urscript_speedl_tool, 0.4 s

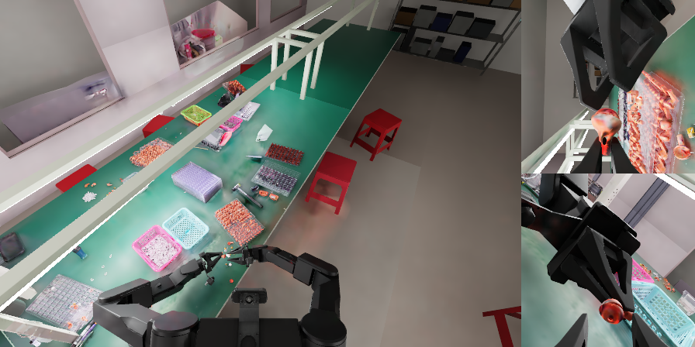R -135 1115 454, -99 -8 -14, -6 -62 78, 28. L -181 1117 463, 86 2 52, -1 100 -2, 6. Camera 1215, 1 75 66, 100 -1 0

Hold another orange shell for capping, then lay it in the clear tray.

speedl(in_tool([0.000, -0.001, -0.019, 0.00, 0.01, 0.00]), a=5) # right
rq_move(183) # right
speedl(in_tool([-0.082, -0.005, 0.047, -0.53, -0.52, -0.52]), a=5) # left
rq_move(255) # left
